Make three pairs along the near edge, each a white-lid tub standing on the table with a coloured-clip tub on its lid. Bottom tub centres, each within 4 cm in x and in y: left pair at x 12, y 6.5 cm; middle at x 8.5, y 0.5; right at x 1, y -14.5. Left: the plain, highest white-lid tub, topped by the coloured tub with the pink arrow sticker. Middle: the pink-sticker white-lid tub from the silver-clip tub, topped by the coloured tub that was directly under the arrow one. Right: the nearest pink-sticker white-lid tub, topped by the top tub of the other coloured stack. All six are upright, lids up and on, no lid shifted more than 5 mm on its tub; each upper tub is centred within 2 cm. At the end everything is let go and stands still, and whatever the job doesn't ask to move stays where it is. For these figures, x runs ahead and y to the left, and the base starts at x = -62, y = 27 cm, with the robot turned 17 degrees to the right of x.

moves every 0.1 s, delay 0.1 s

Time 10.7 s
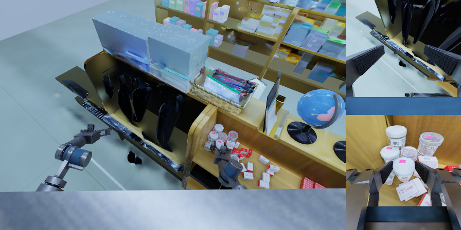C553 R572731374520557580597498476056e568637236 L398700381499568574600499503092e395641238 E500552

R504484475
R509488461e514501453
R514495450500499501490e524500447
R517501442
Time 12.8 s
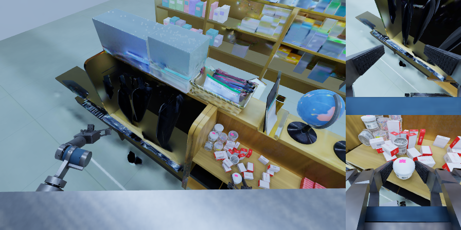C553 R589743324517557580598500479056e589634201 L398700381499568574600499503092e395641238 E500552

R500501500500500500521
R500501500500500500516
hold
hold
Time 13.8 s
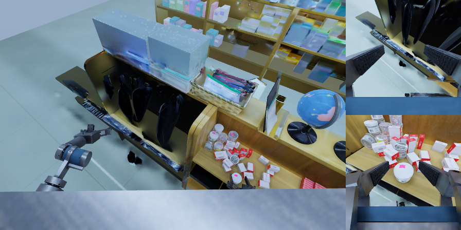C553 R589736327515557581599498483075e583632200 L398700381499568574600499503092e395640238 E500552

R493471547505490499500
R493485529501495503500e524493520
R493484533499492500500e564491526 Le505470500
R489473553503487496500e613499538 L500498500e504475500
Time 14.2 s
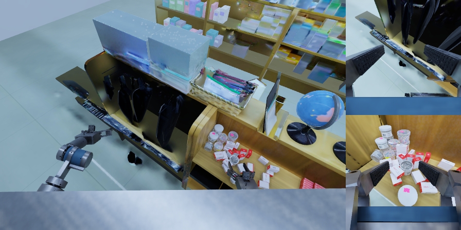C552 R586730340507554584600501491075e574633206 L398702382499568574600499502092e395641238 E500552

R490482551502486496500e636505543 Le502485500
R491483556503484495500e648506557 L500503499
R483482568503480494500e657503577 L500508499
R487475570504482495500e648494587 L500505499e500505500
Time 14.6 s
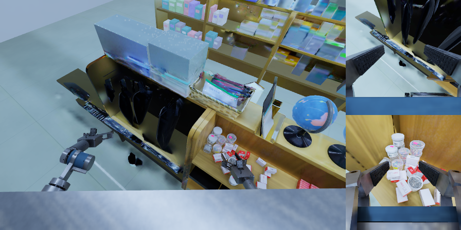C552 R578725369489550586599499513075e590635226 L396705384499568573600499503092e395636241 E500552

R487483562504484495500e632488590 L500507500e499509500
R489486557503488499500e612484589 L500505499e499515499
R490495553502491501500e591493581 L500504500e499525498
R497504549501493500500e571499573 L500507500e499530498
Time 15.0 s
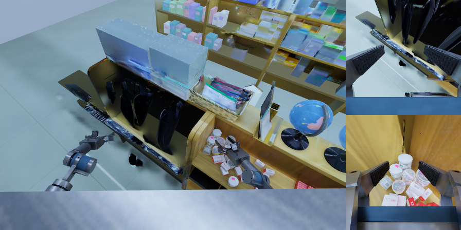C553 R577727378475547585595494531075e615639241 L403711376499568573600499502092e401640234 E500552

R503508540500496499500e549503555 L501510500e498528498
R506510527e527503537 L500508499e498520499
R506505517e515501521 Le499512499
R503500508e506501507 L501497500
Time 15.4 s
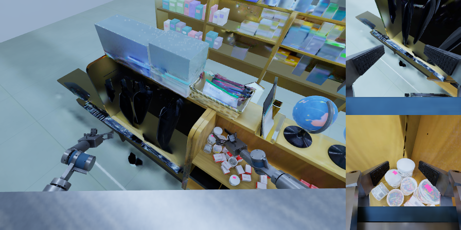C552 R570724397473548584594493535075e618632263 L396707385499568574600498503092e395638242 E500552

R501499502 L501495500
L500495500
L500496500
hold
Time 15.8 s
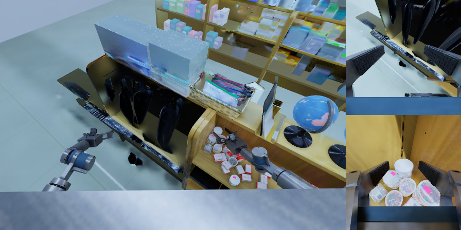C552 R571724397473548583594493535075e618631265 L396705385499567574600498503092e395638242 E500552

hold
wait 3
R500505503
R499509505
R497509507501499500500e483515498
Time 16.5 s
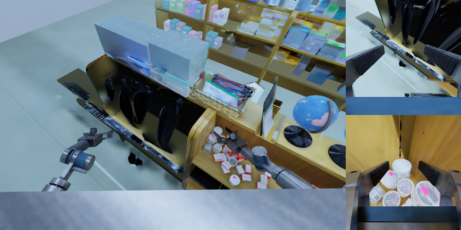C552 R571725398473549583594492534075e616633265 L396705385499568574600498503092e395639242 E500552

R496511507e494522498 Le497520500
R498511505 L500503500
R499508504
R499504503501500500492 L500495500
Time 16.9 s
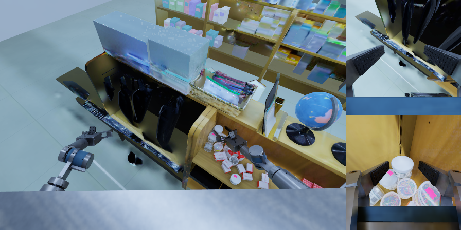C552 R570725401472548583593492536075e612634266 L396703384498568574600499504092e395639241 E500552

R499501501501500501492e481506494 L500494500
R500502500500500500485e479502495 L500498500e500496500
R498499499500502503485 L500494500
R499500500500500501485 L500497500
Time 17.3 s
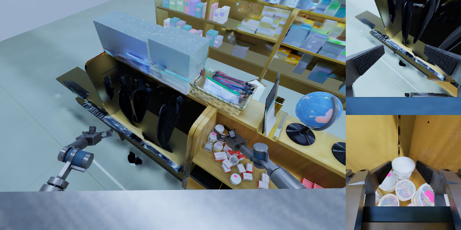C552 R569725402472547584593490536058e609635266 L396702385498568574600498504092e395639241 E500552

R500499500500500502485e504498502
R497503496499500501492
R497502498499501502492
R499501499500500500492e495500499
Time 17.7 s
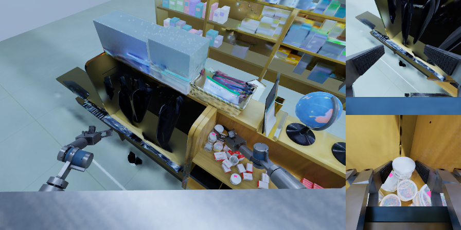C552 R570725402472547584593492536057e609635266 L396702384498568574600498504092e395639241 E500552

hold
hold
hold
hold
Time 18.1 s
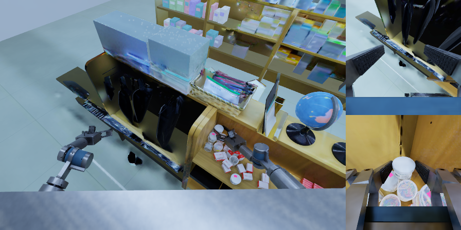C552 R569725402472547584593492536057e609635266 L396702384498568574600498504092e395639241 E500552

hold
R501495497
R503491495
R496491481
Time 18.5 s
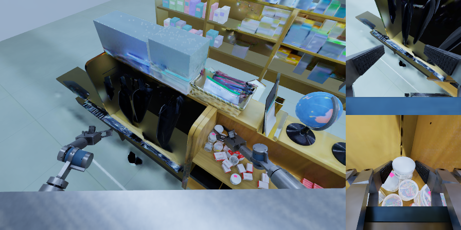C552 R570724400472547584594494535057e612634264 L396702384498568574600498504092e395639241 E500552

R486490468500501498490
R475493459500503499490 L500497500
R470500454498504501490e507503474
R467506454499503501490 L500503500
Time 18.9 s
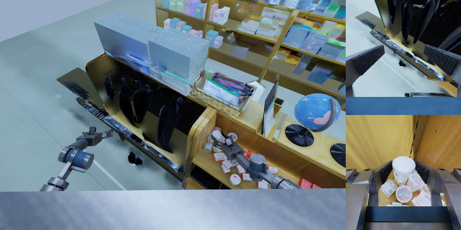C552 R564721381476547585594491532057e619632252 L399701382499568573600499503092e397637239 E500552

R465515453499503501490 L500502500
R465521459500503500490
R468526463
R476529474500501499490
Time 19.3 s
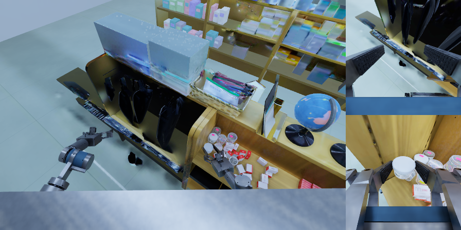C552 R550730363479547586596494527057e609636243 L399701382499568573600499502092e397637239 E500552

R483531484
R490526493
R496521500e471501512
R499510502e479500504
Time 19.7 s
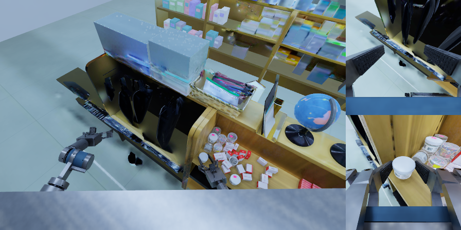C552 R546742358480547586596494526057e599638245 L399702382499568573600499503092e397637239 E500552

R496501500
hold
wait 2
R499502500
R499505500
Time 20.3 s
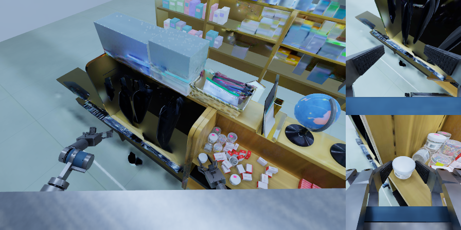C552 R546744359480548586596493526057e594638245 L399702382499568573600499503092e397637239 E500552

R498504500
R498503500e485499499
R499502500501500499520e485499496
R498501499500500499520
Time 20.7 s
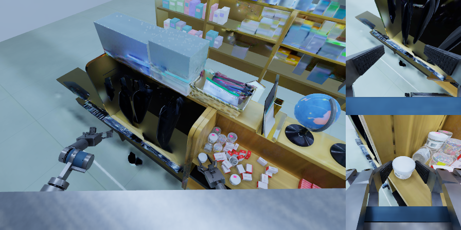C552 R545745359481547586596492526061e591638246 L399702382499568573600499503092e397637239 E500552

R499499500500500500515
hold
hold
hold
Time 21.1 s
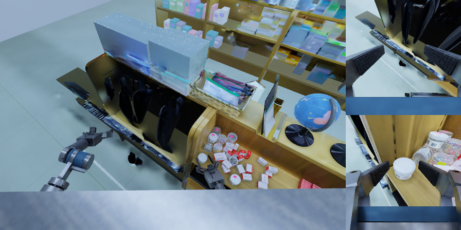C552 R545745359481547586596492526075e590638243 L399702382499568573600499503092e397637239 E500552

hold
R501486499499501500500
R501472499
R519466507497506503500
R520473509494508503500
R521482505496507503500
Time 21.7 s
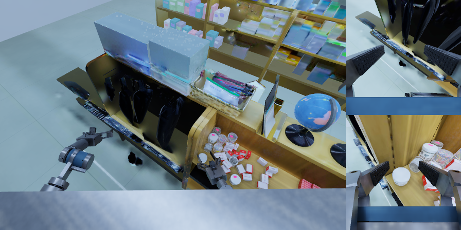C552 R550732362486551585597491522075e589636233 L399702382499568573600499503092e397636239 E500552

R539479514498512504500
R528487510495508503500
R530482515491508503500e396458534
R548477524488513503500e402464547 Le499505500
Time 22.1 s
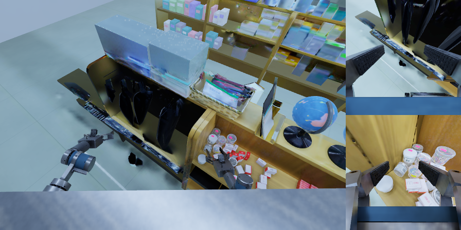C552 R557729371492552585599496512075e568634235 L396705385499568574600498503092e395638241 E500552

R570486520482517503500e429472552 L500507500
R582495515481517504500e456466564 L500506500
R567502505481515501500e473462558 L500503500
R561502507486513502500e489457564
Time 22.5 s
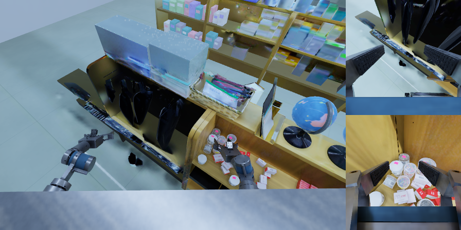C552 R581724381505563577600500494075e552625250 L396708384499568573600499503092e395636242 E500552

R527494512495506501500
R504493506496504500500 L500502500
R508499505494504500500e509456543 L500507500e510469507
R520498512494506501500e516447562 L501505499e511468508
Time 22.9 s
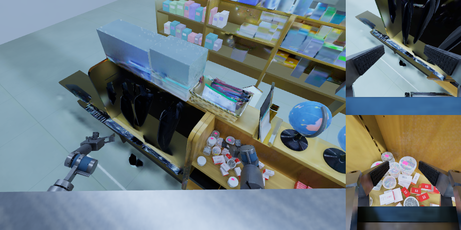C552 R590733382508569572599501488075e555621266 L399715382499568573600499503092e400638241 E500552

R513500512496504501500e518464546 L502505499e506478506
R502503508e517486519 L501506499e503488504
R502503503 L501508499
R502501500 L500510499
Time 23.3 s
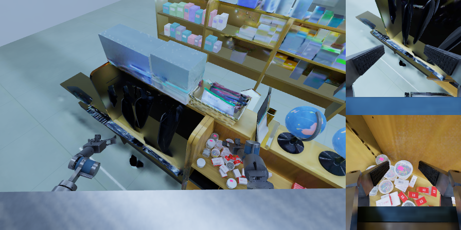C552 R592745384510571570599501485075e558623276 L396725379498568573600499504092e400643238 E500552

L501509499
L501506500
L500503500
hold
